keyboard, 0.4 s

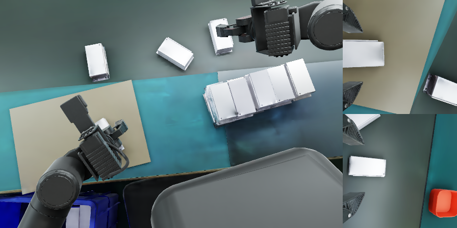R 179 726 386, -14 86 49, 96 0 27, 82. L -187 808 96, -19 94 28, 84 0 55, 85. Camera 867, 0 98 19, 100 0 0

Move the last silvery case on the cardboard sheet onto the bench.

R> d3 r8 s3 i2 j1 L> s5
